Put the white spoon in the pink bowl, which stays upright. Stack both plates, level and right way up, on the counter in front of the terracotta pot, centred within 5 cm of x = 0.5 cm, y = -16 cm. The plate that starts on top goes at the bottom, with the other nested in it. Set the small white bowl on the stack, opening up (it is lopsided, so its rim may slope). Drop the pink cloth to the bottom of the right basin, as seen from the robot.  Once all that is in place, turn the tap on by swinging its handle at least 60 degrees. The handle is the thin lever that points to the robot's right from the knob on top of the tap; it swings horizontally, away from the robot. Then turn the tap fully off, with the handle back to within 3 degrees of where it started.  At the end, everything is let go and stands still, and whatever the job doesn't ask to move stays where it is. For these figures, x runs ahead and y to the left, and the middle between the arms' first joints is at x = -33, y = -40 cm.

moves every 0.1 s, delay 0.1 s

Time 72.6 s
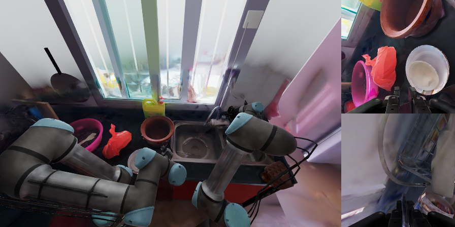C545 R627712456476581553542559431012 L465679339446567552557574464018

R489502513507474483500
R488502512507474483500
R487502511507474483500
R487502509507474483500
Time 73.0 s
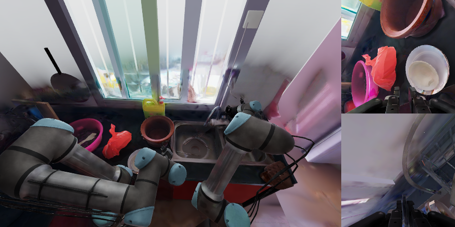C545 R624712460475581553566554448012 L465679339446567552557574464018

R486502508507474483500
R486502507507474483500
R486502506507475483500
R488502504506477484500
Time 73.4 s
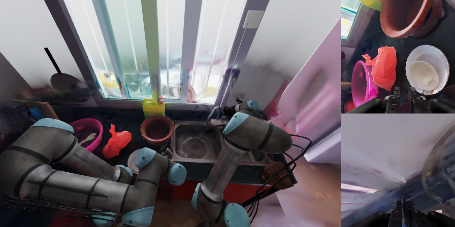C545 R621712461475581553581548465012 L465679339446567552557574464018

R489502503506479486500
R492503502504485490500
R494503501502490493500
R496503500501494496500
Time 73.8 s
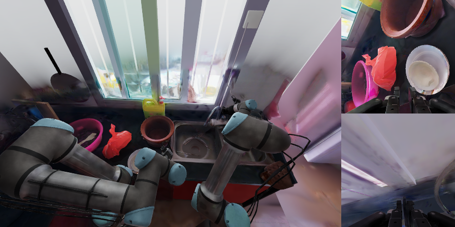C545 R619712462475581554590539483012 L465679339446567552557574464018

R498503499500497498500
R499503499
R499503499
R499503499
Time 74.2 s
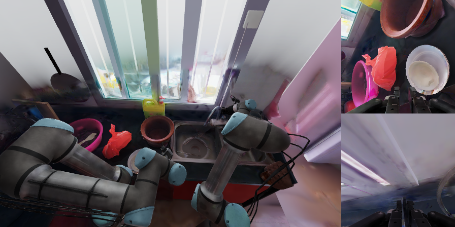C545 R618712463476581553592537486012 L465679339446567552557574464018

R499503499
R500502499
hold
hold
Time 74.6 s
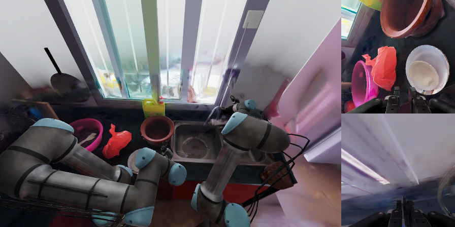C545 R618713462475581553592537486012 L465679339446567552557574464018

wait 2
R502499500499504503500
R504499500498508506500
R508499498496514510500
R510499498495519513500
R512499497494522514500
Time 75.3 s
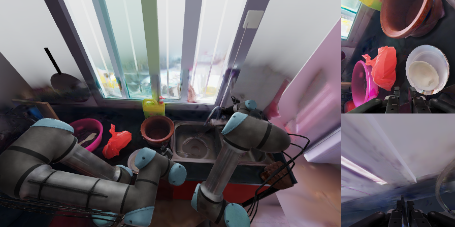C545 R619713462475581553588541478012 L465679339446567552557574464018

R513499496493524516500
R514499494493525516500
R514499493493526517500
R514498492493526517500
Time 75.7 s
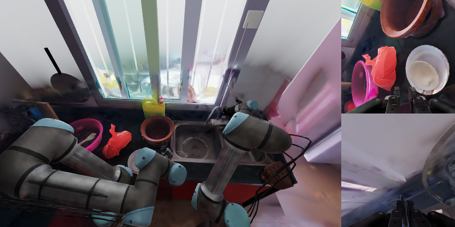C545 R622713461475581553576550459012 L465679339446567552557574464018

R513498490493526517500
R512497489493526517500
R512497488493526517500
R511497486493526517500
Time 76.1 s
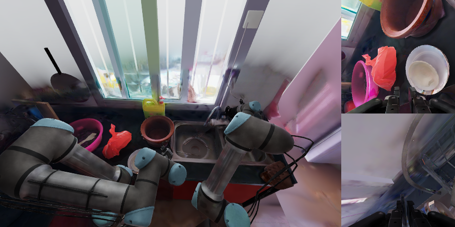C545 R625713458475581553557556440012 L465679339446567552557574464018

R510497485493526517500
R508497485493526517500
R507497485493525516500
R505496487494522514500
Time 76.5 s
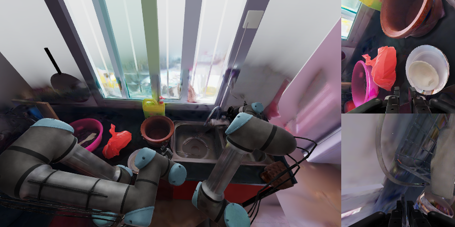C545 R627713455475581553537558428012 L465679339446567552557574464018

R504496489495518512500
R503497491497514509500
R502497493498511507500
R501497494498509505500
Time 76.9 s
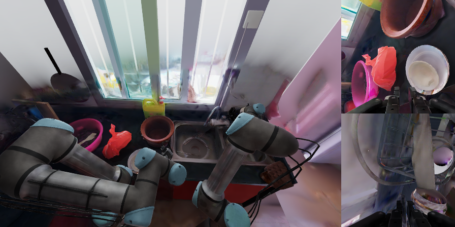C545 R629713452475581553519557420012 L465679339446567552557574464018

R501497495498508505500
R501497497499505503500
R501497498499504502500
R501497498
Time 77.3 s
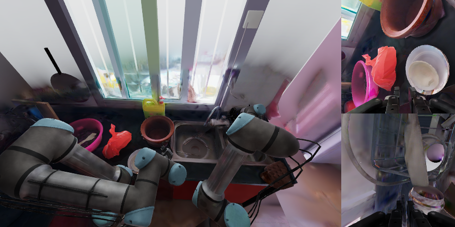C545 R629713451475581553511557418012 L465679339446567552557574464018

R501498498
R501498498
R501498499
R501498499
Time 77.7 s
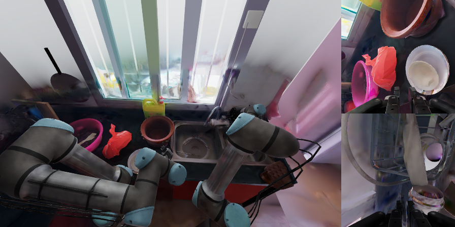C545 R629713451475581553509557418012 L465679339446567552557574464018

R501498499
R501498499
R501498499
R501498499
R501498499
R501498499
R501497498500499499512
R502495498501498499512
R504488493501498499512
R506481489501498499512
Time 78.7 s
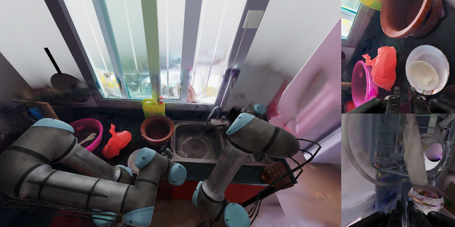C545 R629713451475581553510556418021 L465679339446567552557574464018

R508469483
R511460477501498498500
R511457475501498498500
R512456474501497497500
